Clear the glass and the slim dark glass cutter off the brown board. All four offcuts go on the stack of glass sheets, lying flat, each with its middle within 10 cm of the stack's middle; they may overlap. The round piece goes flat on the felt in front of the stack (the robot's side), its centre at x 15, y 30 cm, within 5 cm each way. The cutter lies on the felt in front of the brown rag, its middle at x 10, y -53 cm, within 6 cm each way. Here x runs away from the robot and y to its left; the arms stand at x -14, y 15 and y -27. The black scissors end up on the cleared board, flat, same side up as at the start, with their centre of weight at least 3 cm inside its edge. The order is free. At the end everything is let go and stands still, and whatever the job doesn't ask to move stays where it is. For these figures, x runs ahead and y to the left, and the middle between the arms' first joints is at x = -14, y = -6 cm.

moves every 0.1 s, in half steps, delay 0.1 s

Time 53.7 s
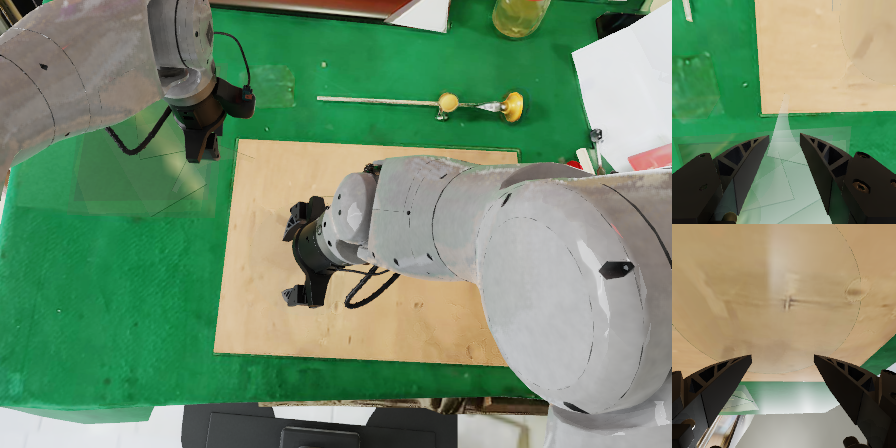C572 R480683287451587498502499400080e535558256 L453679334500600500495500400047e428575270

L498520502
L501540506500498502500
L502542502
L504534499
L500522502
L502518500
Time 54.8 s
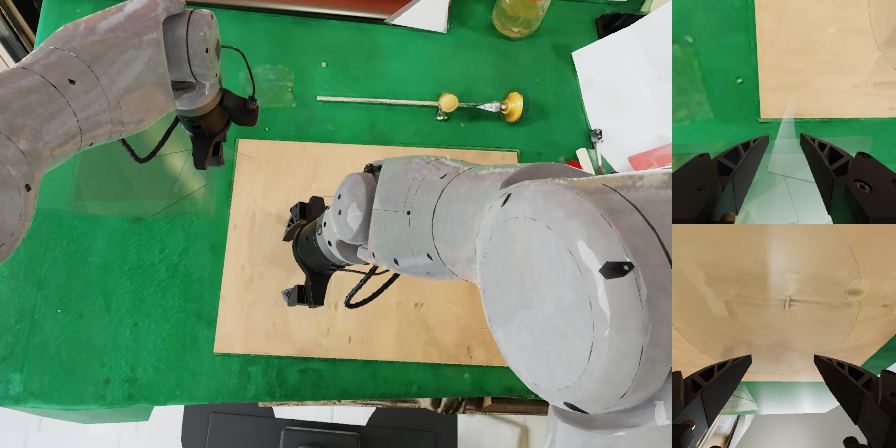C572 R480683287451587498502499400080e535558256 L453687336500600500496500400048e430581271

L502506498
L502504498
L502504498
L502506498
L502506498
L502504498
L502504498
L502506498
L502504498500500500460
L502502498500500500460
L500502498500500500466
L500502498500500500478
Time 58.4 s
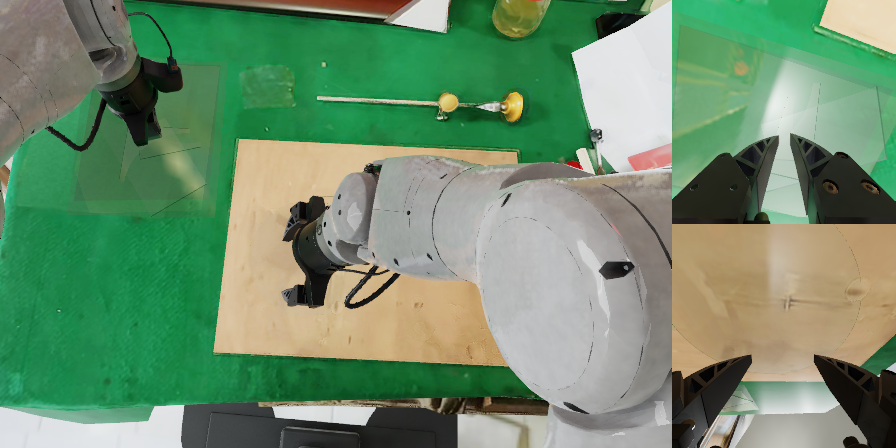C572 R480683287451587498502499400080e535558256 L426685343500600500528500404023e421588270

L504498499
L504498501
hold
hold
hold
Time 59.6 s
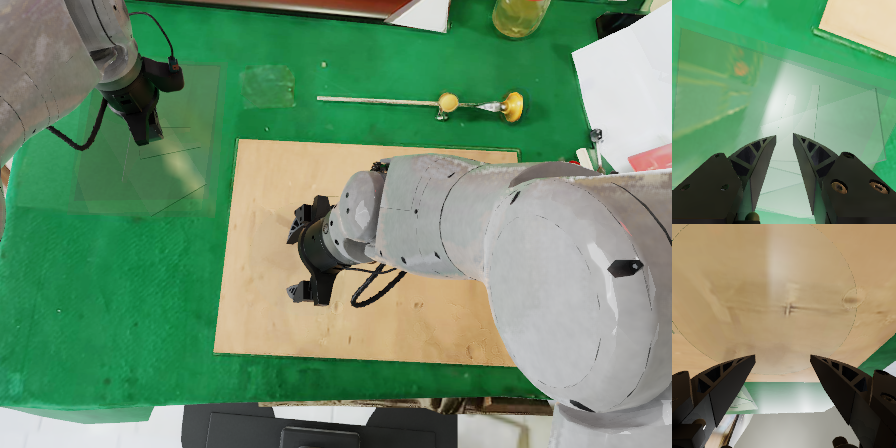C572 R484683288451587498503499400066e537558256 L426685343500600500528500404040e421587270

R632496542 L500456500500500500535
R647496546e553506501 L529446486502502500521
R643496546e549514502 L558450468504504498509
R645500544500502500500 L598468449503506494500
R640500543 L617484441505506491500
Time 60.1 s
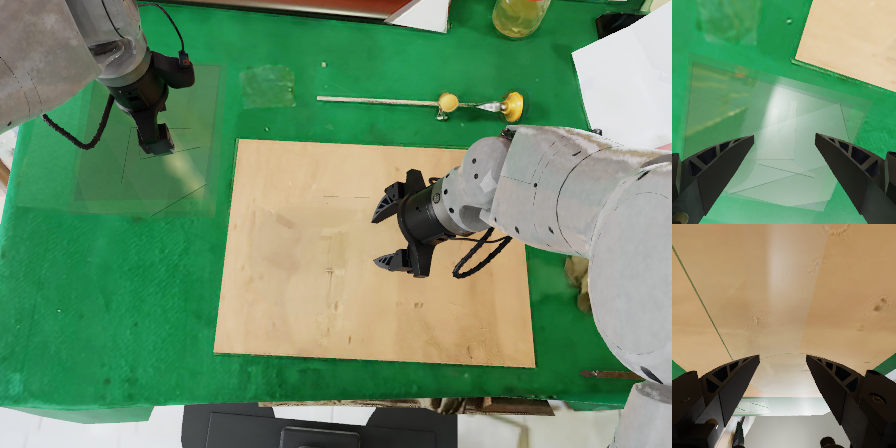C572 R517681298450587498503500400060e550560256 L436676339501600501526501404084e418578268

R605506531 L629494433503510492500e474484487
R567510522e521524505 L627494434503510492500e479502493
R529508508e503514506 L631496433502508488500
R512506502 L626500430503508490500
L624500432503508492500
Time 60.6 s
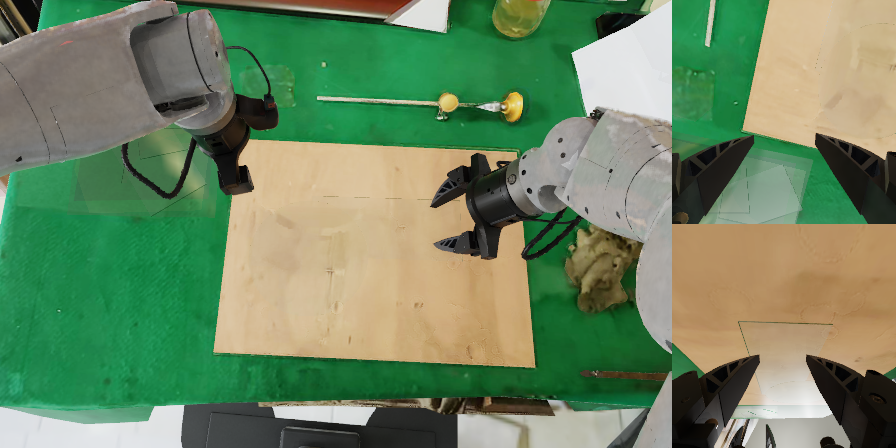C572 R537682304450587499502500400060e559565257 L468674323509599505521503402084e415574266

L628500427501510492500
L628500429503510492500
L628502429503510492500
L624504430501510492500
L618506433501510494500
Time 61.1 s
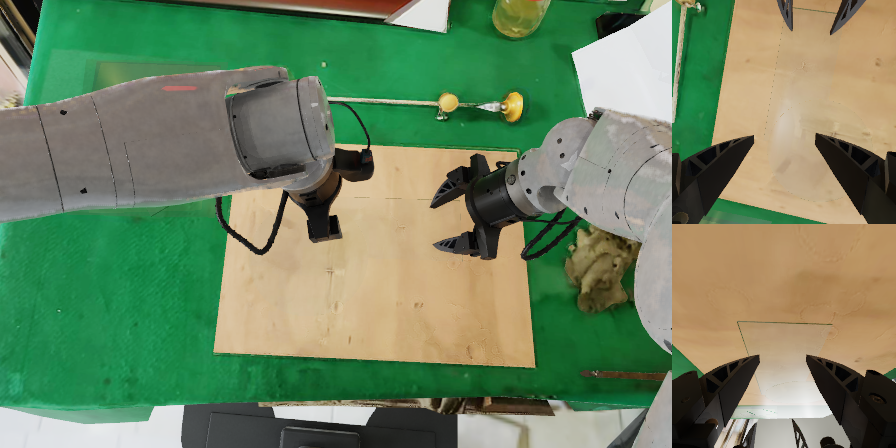C572 R536682304450587499502500400060e558565257 L500674306517598508515505401084e423578269

L575524454501506496500e552510510
L535540473e537502505
L501530496
L500510500
hold
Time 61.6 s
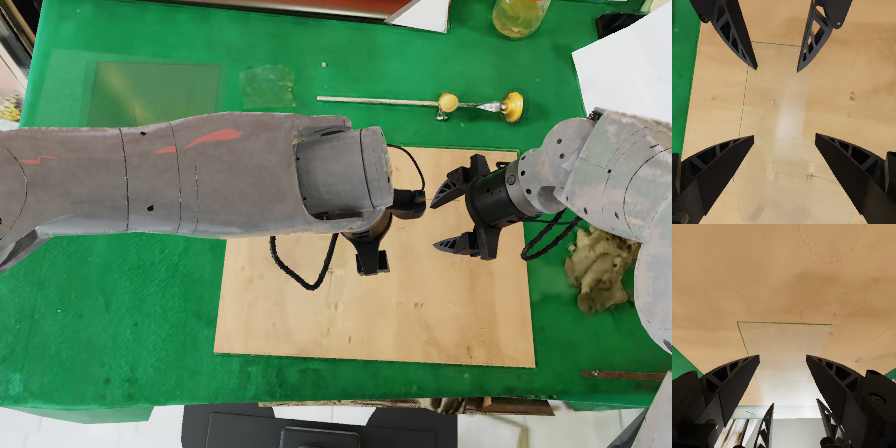C572 R536683304450587499502500400060e559565257 L514678298520598508512505401084e432581271

L496502501
L496502501
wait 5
R506514501500506502500 L503518506500506500500
R512528502502512502500 L507536509500510500500
R512524498500508500500 L505540505498506502500
R503512496 L502534500e528496500
R502508498 L502524500e524486499
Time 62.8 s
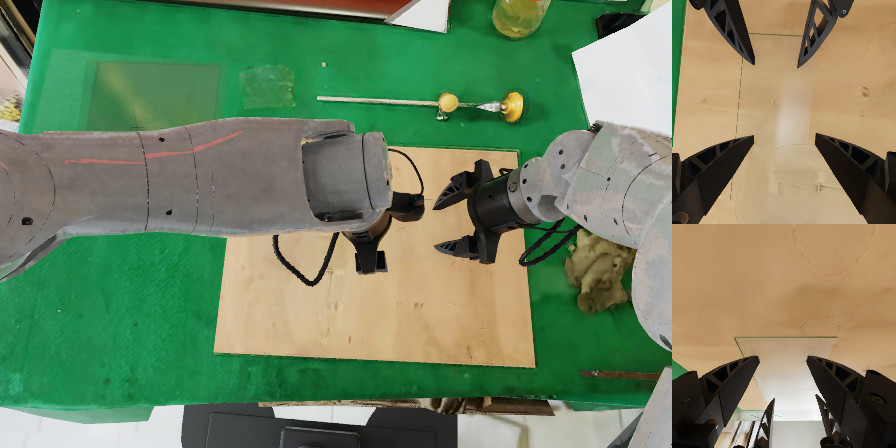C572 R538686304450586502497501400060e559568258 L515685299520598506508504400084e435583272

R500508500 L499514504
R500506500 L494508503
R500506500 L488508502
R500508498 L482506500e498484498
R502510498 L476506499e498478496
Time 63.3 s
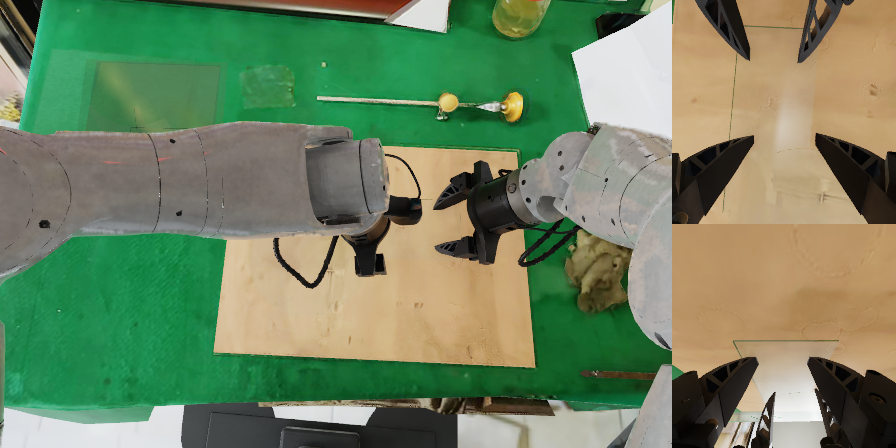C572 R538687304449586502498501400060e560569258 L514687299521597506508504400085e437581272

R502510498 L472506500
R502510498 L476506499
R502510498 L474506499
R502510498 L474506499
R502510498 L472506500
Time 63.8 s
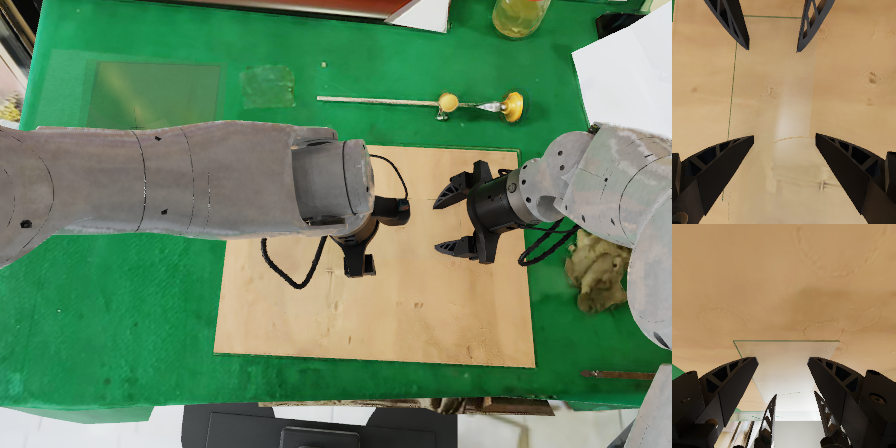C572 R538687305449586502498501400060e560569258 L511687299522597506507505400085e435578271

R501510496 L470506500e492484497
R503510496 L470506502e494484497
R503510496 L470506502
R503506496 L470504502
R503502496 L470502502
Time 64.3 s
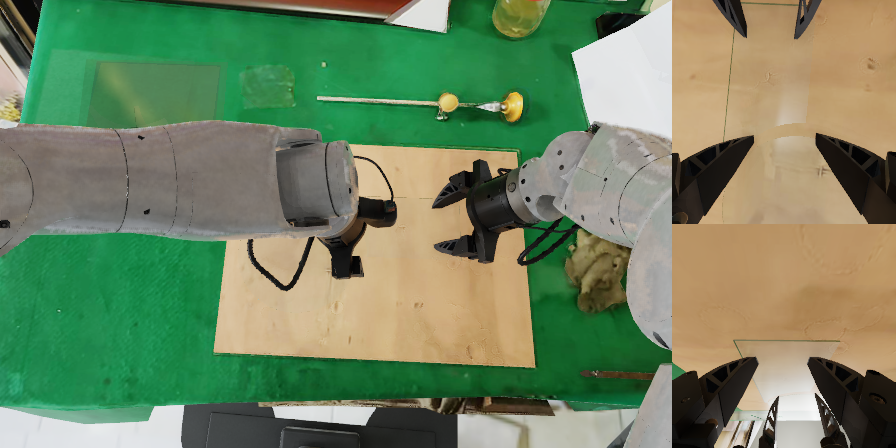C572 R538687305449586502498501400060e560569258 L506687299521597506507504400085e433576270

R503504496 L478504503
R503504496 L488504502
R503504496 L494504501
R503504496 L494504501
R503504496 L494504501
R503504496 L494504501
R503504496 L494504501
R503504496 L494504501
R503504496 L494504501
R503504496 L494502501
R503504496 L494502501
R503504496 L494504501
R503504496 L494504501
R503504496 L494504501
R503494496 L492506501496494499500
R503484496 L490508501490488497500
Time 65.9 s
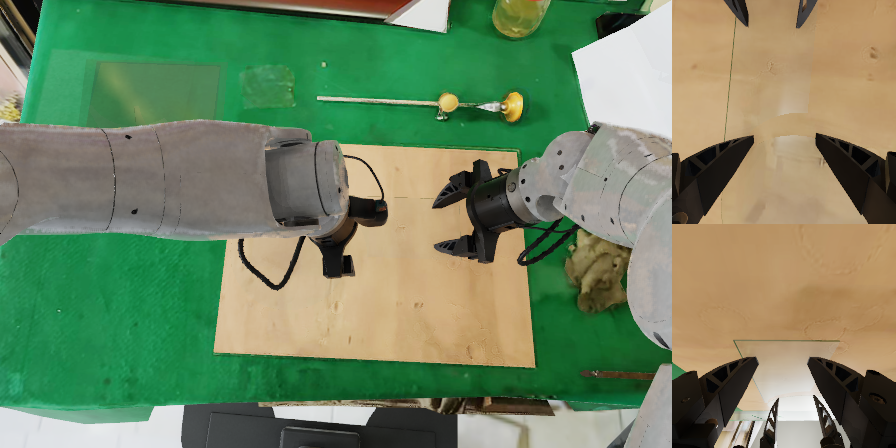C572 R538687305449586502498501400060e560568258 L504688299521598506508504400085e431575270

R501460496 L486506502492480497500
R502442500 L482504502498476496500
R502446502 L480504503501478494500
R502460500 L478504503501482494500
R500480498 L473502493501490492500
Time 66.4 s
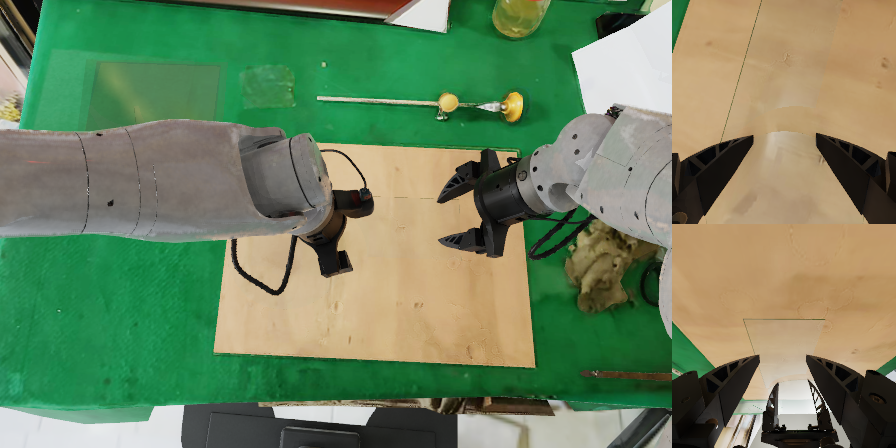C572 R538677304450586502498500400060e560561255 L501688300525597506525500403085e425577270

R500492500 L470502486503496490500
L467502478502498488500
L464502474502500486500
L458502471504500483500
L456502469504498483500
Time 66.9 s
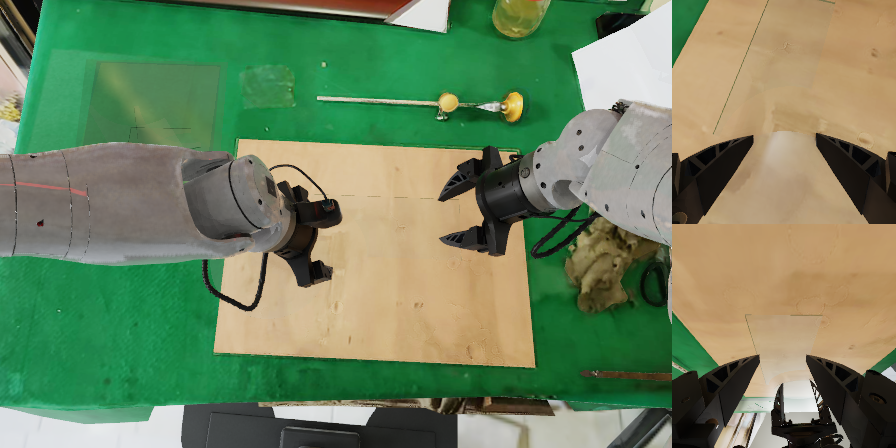C572 R538676304450586502497500400060e560560254 L494688296536593511527501404085e411578266

L454504468500498488500
L452502468499500492500
L455502459500512498500
L462502454498522500500
L464502454498526500500e469498476
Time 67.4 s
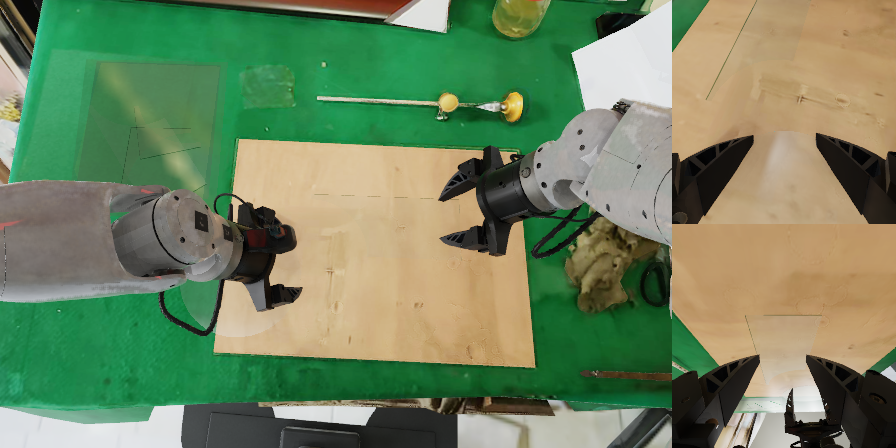C572 R538675304450586502497500400060e560560254 L483688288545589511521501402085e397578258

L460502459498528500500e466500474
L459502461498526500500
L457502463498526502500
L450502474498516502500
L500500500500500500500
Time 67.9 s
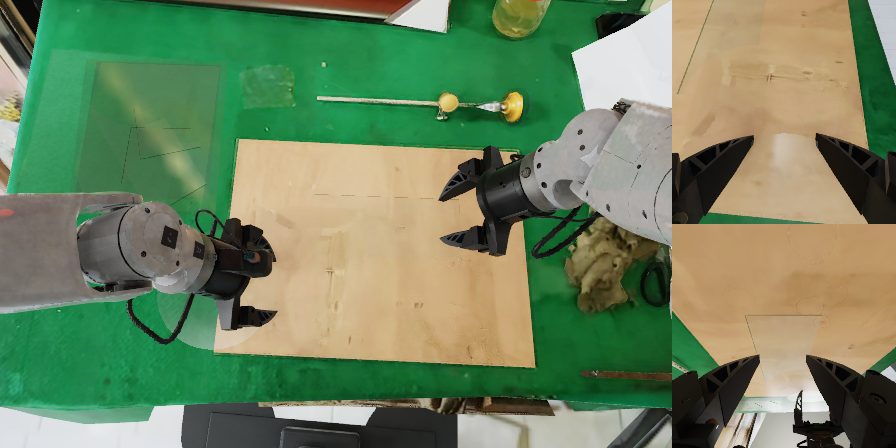C572 R538675304450586502497500400060e560560254 L475688279546589501501500400085e392577254

L500500500500500500500
L525500509
L521500505
L506500501
hold
